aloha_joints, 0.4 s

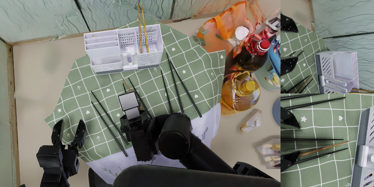R joints 3 -3 41 -107 -57 55 -68, 282 44 30, 41 6 -91, 15 -99 0, 19. L joints 30 79 -42 -136 45 -14 51, 274 231 160, 82 -12 -57, -17 -99 -3, 19. Camera 176 35 908, 21 -3 -98, -16 -99 0
[0.522, 1.378, -0.729, -2.368, 0.791, -0.240, 0.885, 0.23, 0.044, -0.061, 0.710, -1.862, -0.989, 0.959, -1.182, 0.23]

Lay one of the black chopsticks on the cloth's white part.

[0.522, 1.378, -0.729, -2.368, 0.791, -0.240, 0.885, 0.24, -0.025, -0.124, 0.799, -1.799, -1.064, 0.847, -1.189, 0.00]
